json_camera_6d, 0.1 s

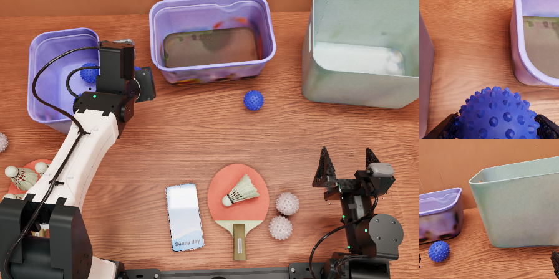R 285 32 746, -3 -93 38, 99 3 16, 93. L -172 -140 828, -1 -38 93, 99 -12 -4, 53. Camera 893, 0 -35 -94
{"right": {"position": [0.285, 0.032, 0.746], "rotation": [0.157, -0.377, -0.913, 0.987, 0.035, 0.156], "gripper": 0.093}, "left": {"position": [-0.172, -0.140, 0.828], "rotation": [-0.130, -0.918, -0.375, 0.992, -0.124, -0.040], "gripper": 0.053}}

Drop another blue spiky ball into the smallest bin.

{"right": {"position": [0.285, 0.032, 0.746], "rotation": [0.157, -0.376, -0.913, 0.987, 0.034, 0.155], "gripper": 0.093}, "left": {"position": [-0.204, -0.157, 0.804], "rotation": [-0.214, -0.904, -0.371, 0.977, -0.201, -0.075], "gripper": 0.046}}
